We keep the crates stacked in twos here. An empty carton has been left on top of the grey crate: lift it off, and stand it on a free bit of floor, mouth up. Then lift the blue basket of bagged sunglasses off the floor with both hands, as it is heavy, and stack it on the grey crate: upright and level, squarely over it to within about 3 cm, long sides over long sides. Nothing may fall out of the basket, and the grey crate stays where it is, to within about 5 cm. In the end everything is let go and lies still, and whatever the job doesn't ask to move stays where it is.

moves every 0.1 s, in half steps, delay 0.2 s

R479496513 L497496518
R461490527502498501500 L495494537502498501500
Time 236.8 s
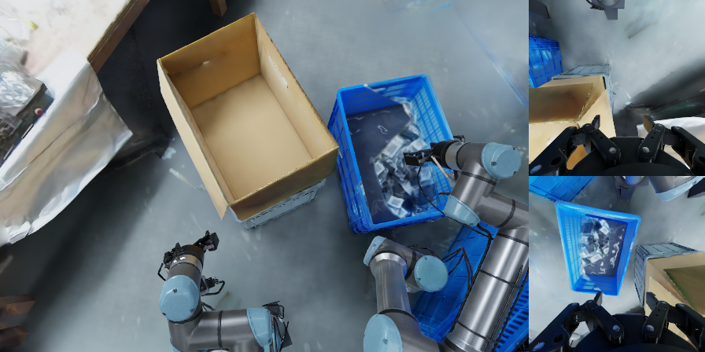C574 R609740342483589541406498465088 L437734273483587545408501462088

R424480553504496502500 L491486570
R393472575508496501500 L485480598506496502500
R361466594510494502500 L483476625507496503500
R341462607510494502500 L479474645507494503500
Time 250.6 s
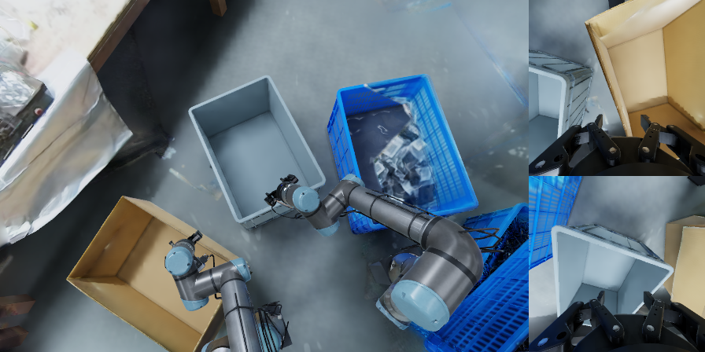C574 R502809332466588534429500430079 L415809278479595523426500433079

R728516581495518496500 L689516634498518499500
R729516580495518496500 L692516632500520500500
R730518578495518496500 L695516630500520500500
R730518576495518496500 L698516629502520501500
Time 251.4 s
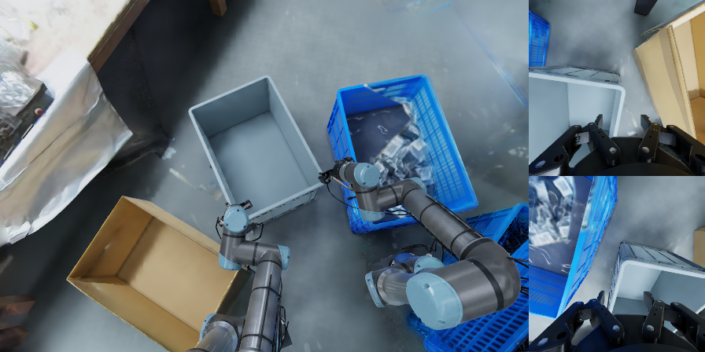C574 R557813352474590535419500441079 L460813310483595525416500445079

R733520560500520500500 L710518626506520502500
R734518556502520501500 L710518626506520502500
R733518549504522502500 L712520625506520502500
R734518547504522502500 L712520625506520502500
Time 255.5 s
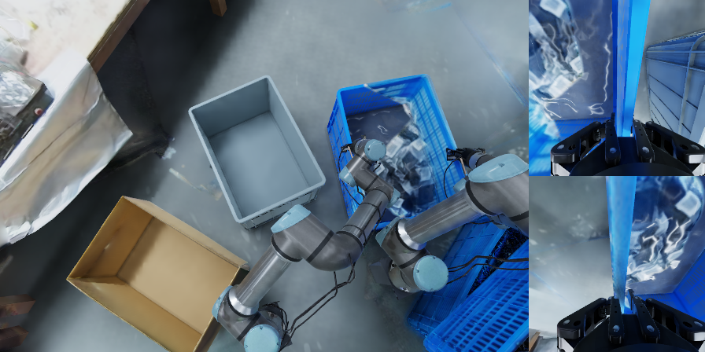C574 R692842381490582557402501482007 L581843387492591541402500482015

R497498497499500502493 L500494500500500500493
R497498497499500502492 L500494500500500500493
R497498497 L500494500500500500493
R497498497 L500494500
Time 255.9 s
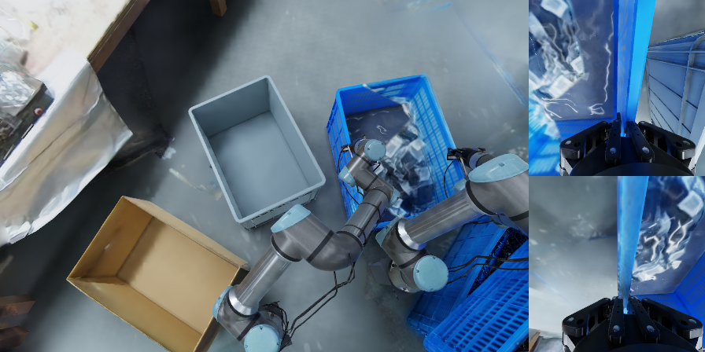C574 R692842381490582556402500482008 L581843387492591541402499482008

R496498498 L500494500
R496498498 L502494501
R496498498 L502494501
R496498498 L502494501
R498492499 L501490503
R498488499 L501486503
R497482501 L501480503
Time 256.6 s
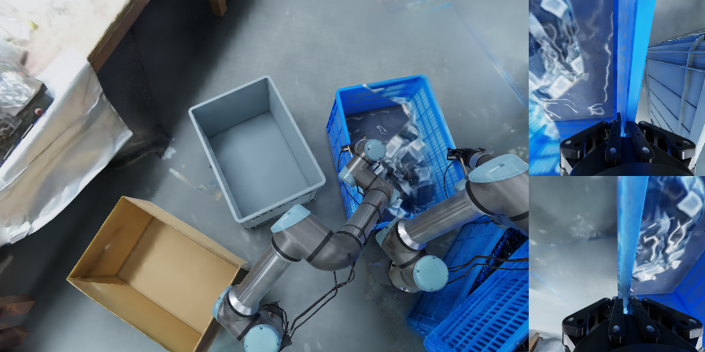C574 R691842380490582556402500482008 L580843387491591541402499482008

R498476504 L502474505503500499493
R500470506 L502466505
R499468508 L502460510
R498462510 L502454512
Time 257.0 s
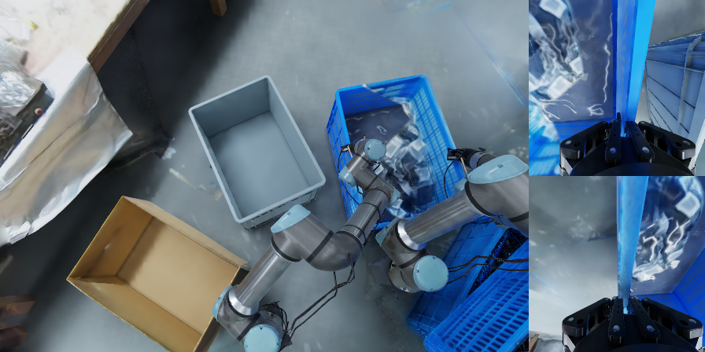C574 R691841380489582556402499482008 L580843387491591540402498482008

R497460512 L502450512
R497448518 L500438515503498497493
R495438524503498499492 L497428518
R489420532 L492410525503496497493
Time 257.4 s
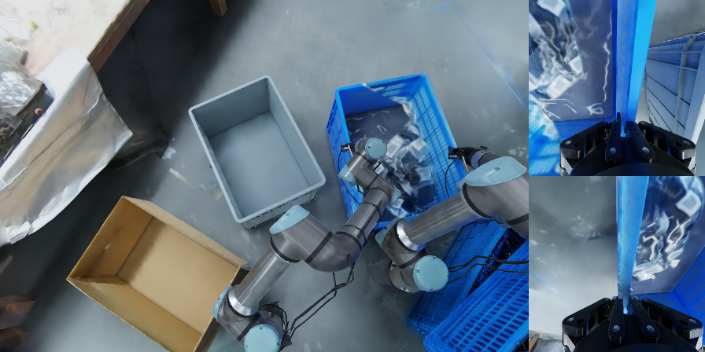C574 R690837381489582556402499482008 L580839387491591540402498482008

R486406540503496499492 L489396528503496497493
R479386550503494499492 L484378534503494497493
R476372559503494499492 L479362539503494497493
R469352569503492499492 L472344542503492497493
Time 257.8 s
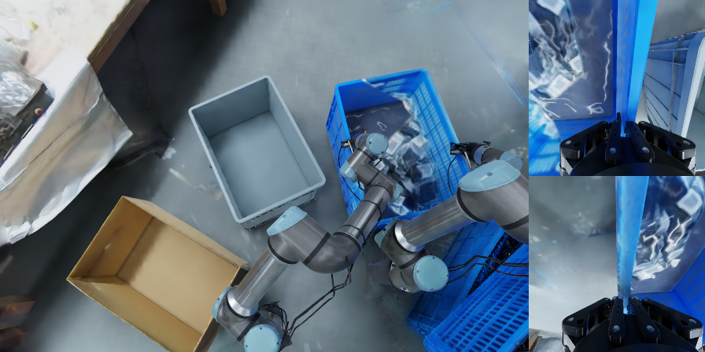C574 R689829384488582556402499481008 L578831389490591540402498480008

R463338578503490499492 L466328546505492498493
R456322586503488499492 L460312544505490498493
R450308590503486499492 L454300544505488498493
R441298590503484499492 L446292536503486497493
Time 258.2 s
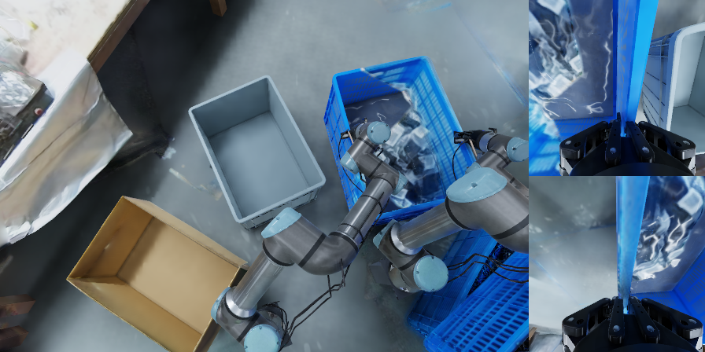C574 R685812392487582555403499478008 L574814394489591540403498477008

R435292590503484499492 L442286530503484497493
R425290586503482499492 L435284521503482497493
R418290583503482499492 L429284514503480497493
R407294578503480499492 L418286505503480497493
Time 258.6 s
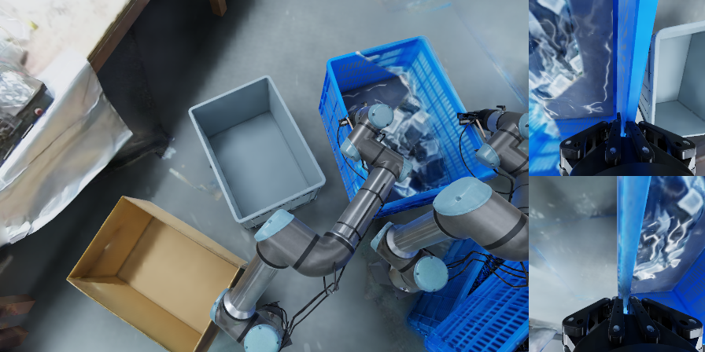C574 R679790403483582555404499472008 L567791398487591539404499472008

R396296574503480499492 L409290499503480499493
R380304565503480499492 L394298491503480499493
R366310557503480499492 L382306486503482499493
R345326544503482499492 L361322479505482498493
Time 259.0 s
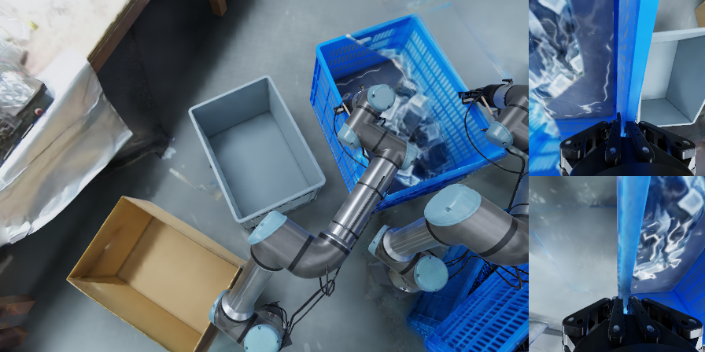C574 R668766412479582553407499464008 L557767399484591538407498464008

R329338535503484499492 L347336473505484498493
R311360522503486499492 L328358470505486498493
R299378510503488499492 L315374467503488497493
R287402496503490499492 L303398464503492499493
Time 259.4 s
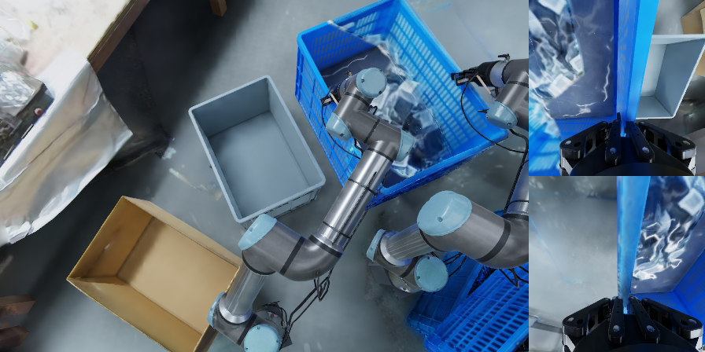C574 R650747417475582551409499458008 L540748396481591537410499457008

R280418487503492499492 L294420460503494499493
R275438478503494499492 L288440458
R274452471 L285454459
R273464467 L283470460
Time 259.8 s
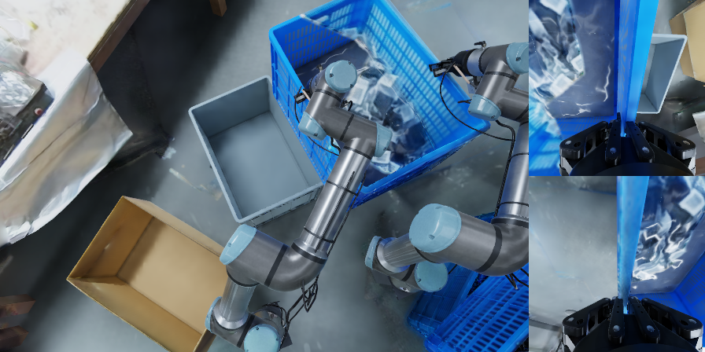C574 R624738417474583550411499454008 L516737392479591536411498454008

R273476462 L280480461
R273490458 L280492461
R274496456 L279498463
R274504454 L279506463
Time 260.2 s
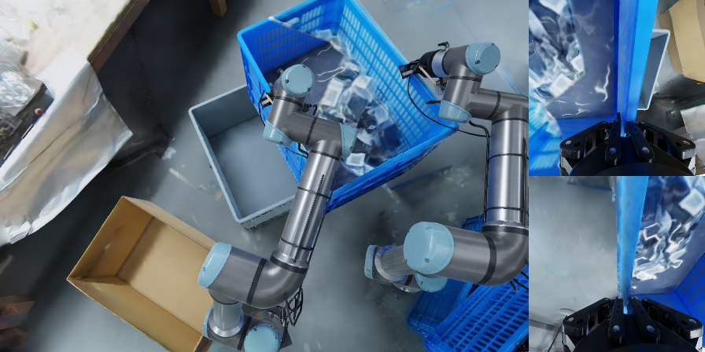C574 R597735413474583550411500454008 L489735387479591536412499453008

R275510452504502502492 L279510465
R275516452 L281518465503502499493
R277524453 L280522467
R285528454504504502492 L289526471503504499493
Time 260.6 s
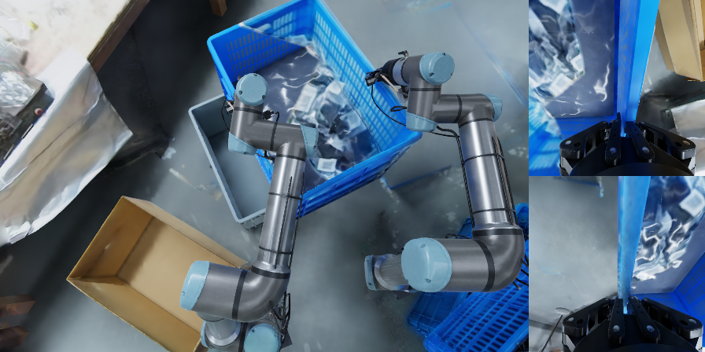C574 R571737408474583550411500454008 L462737382480591536412499453008

R293532457 L296530474503506499493
R311536465 L314534479504506500493
R326538471504504502492 L330538486504504500493
R353538483 L358548498
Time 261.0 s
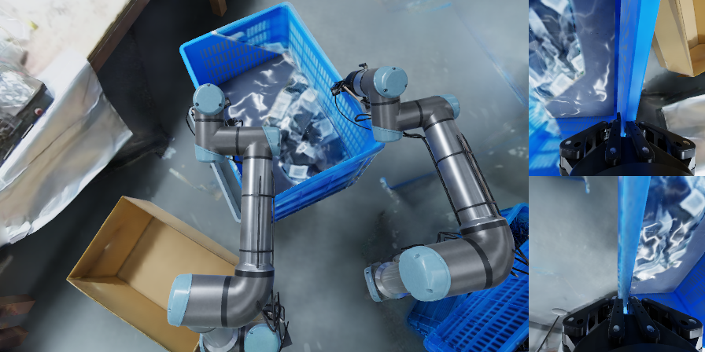C574 R546742402475583550411500455008 L437741378481591537411499455008

R377542494 L383554506
R412538503 L418550509
R440534508 L447546513
R465524507 L469536511
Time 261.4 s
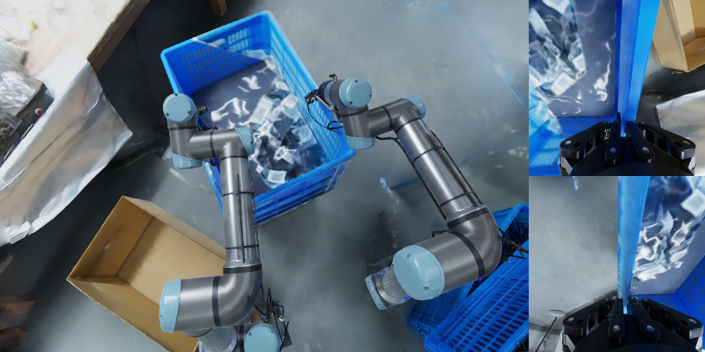C574 R529749400476583551410500457008 L420748377481591537410499456008

R478516506 L485526509
R488510504 L492516508
R491504501 L498508506
R493498501 L500502506
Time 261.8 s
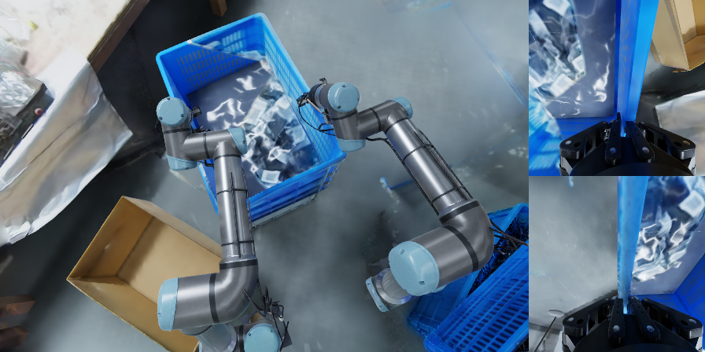C574 R525753401475582551410500457008 L416752378481591537410499456008

R496496500 L502500505
R496496500 L502498505
R496496500 L502496505
R496496500 L502496505
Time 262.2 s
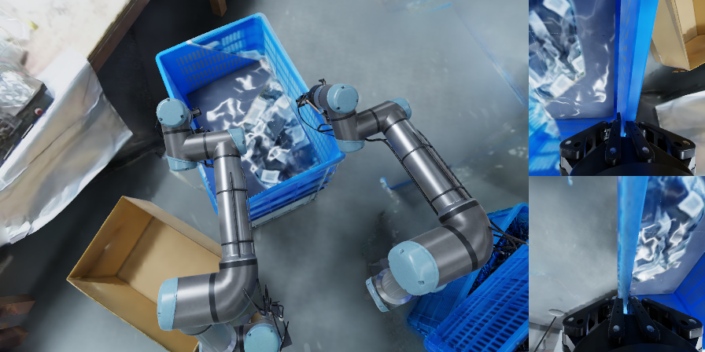C574 R525753401475582552410500457008 L416753378481591537410499456008

R496496500 L502496505
R496496500 L502498505
R496496500 L502500505
R496496500 L502502505
R496496500 L502504505
R497496501500500500532 L502504505503502499532
R497496501500500500532 L502502505503502499532
R497496501500500500532 L502498505503502499532
R497496501500500500532 L503496503502502501532
R503482493500500500540 L505476493500500500540
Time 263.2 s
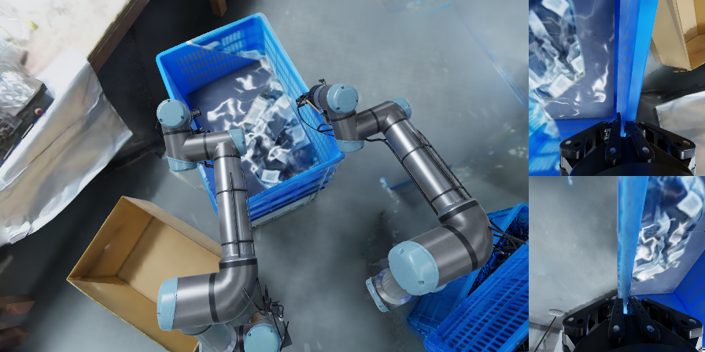C574 R524752401475582552410500457019 L416754379481591538410500456011

R509466484500500500532 L509458484500500500539
R517436464500500500528 L517428464500500500528
R526410448502500501527 L523406449500500500528
R535390430502500501516 L534388429500500500526
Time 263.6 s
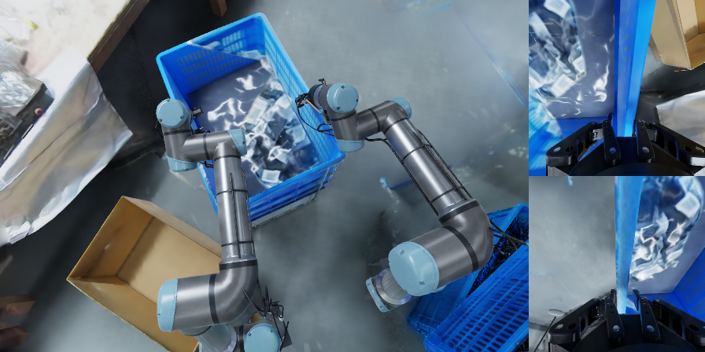C574 R525750400475582551410500457054 L417751377482591538410500456044

R541376415 L540376415500500500513
R547374407 L545376408500500500505
R549378403 L547380403500500500505
R543394412500500500518 L540398413500500500520
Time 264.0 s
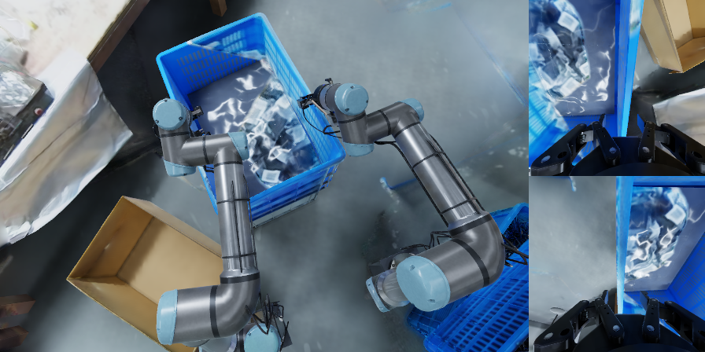C574 R529737391475582552410500457070 L421737369482591538410500457069

R538412423500500500518 L537416422500500500518
R527438444500500500518 L525444445500500500518
R519462465500500500517 L515468465500500500517
R510478480 L508484482500500500510
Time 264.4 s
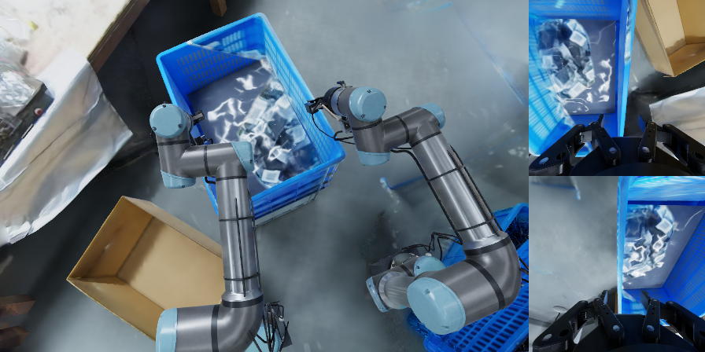C574 R534725381475582552410500457084 L426725359482590539410500457078

R506488492 L504494491
R503494497 L502498496
R503496499
hold
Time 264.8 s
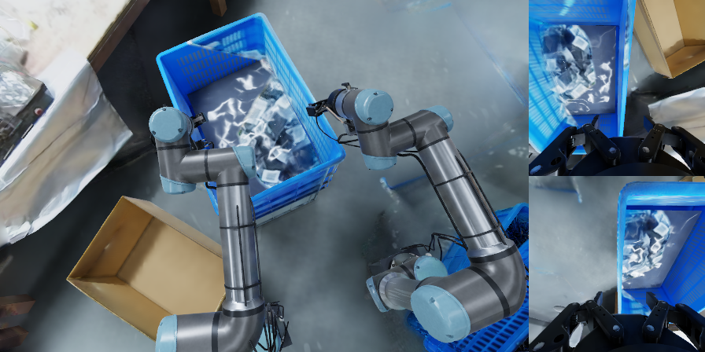C574 R535723379475582552410500457087 L427722356482590539410500457088

hold
hold
hold
hold
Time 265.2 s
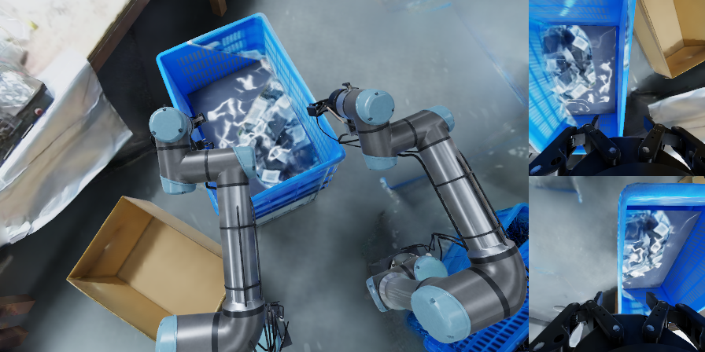C574 R535722378475582552410500457087 L427722356482590539410500457088

hold
hold
hold
hold
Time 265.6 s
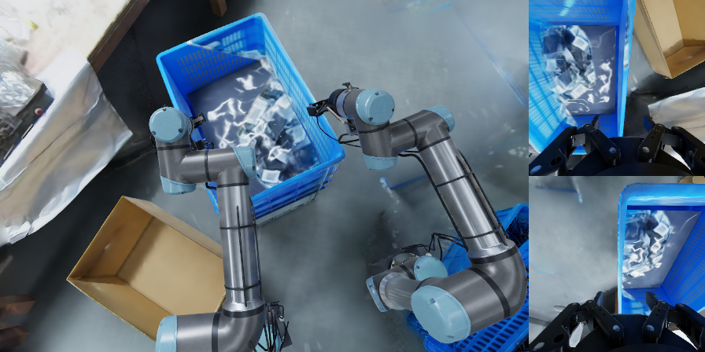C574 R535722379475582552410500457087 L427722356482590539410500457088

hold
hold
hold
hold
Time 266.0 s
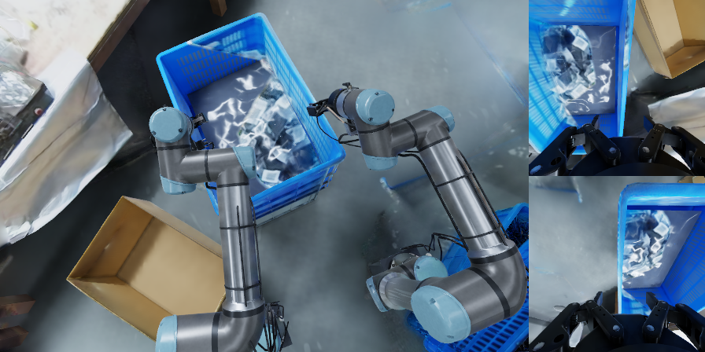C574 R535722379475582552410500457087 L427722356482590539410500457088

hold
hold
hold
hold
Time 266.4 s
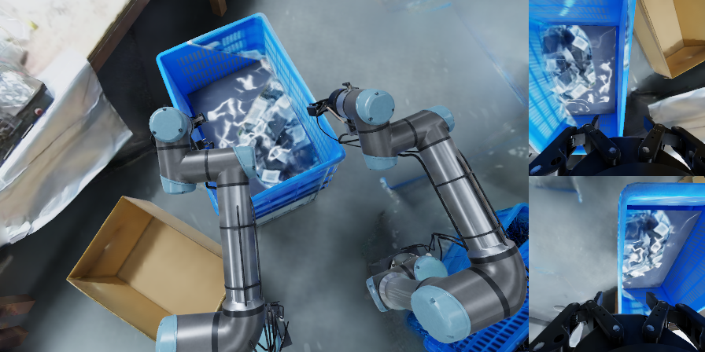C574 R535722379475582552410500457087 L427722356482590539410500457088

done
